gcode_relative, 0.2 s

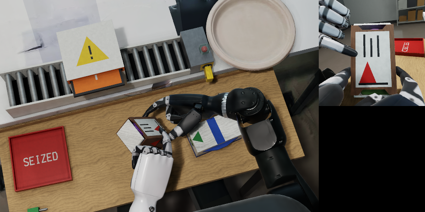R 424 35 52, -48 87 -14, 87 45 -18, 63, tips -18 72 179, -18 150 188, -23 86 125, -40 84 125, -57 84 117. L 391 53 60, 80 0 -60, 44 -69 57, 77, tips 21 77 170, 21 170 174, 26 105 118, 46 107 114, 62 108 107. Camera 123 74 1121, 31 -5 -95, -17 -99 0

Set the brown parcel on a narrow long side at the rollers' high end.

T1 G91 G1 X0.0 Y0.0 Z0.0 A0.0 B0.0 C0.0 S17.4
T2 G91 G1 X0.3 Y0.0 Z1.2 A0.0 B-0.2 C0.0 S71.6
